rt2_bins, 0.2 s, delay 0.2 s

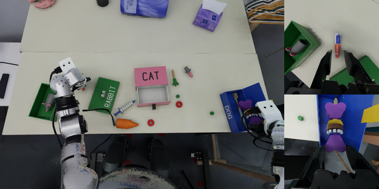R 280 -403 114, 22 -16 -96, 37 -90 23, 51. L 328 331 50, 22 36 -91, 72 -68 -10, 30. Camera 146 34 691, 27 2 -96, 19 -98 3

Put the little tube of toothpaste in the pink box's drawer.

0 128 128 120 126 127 131 224 129 128 123 128 128 128 165
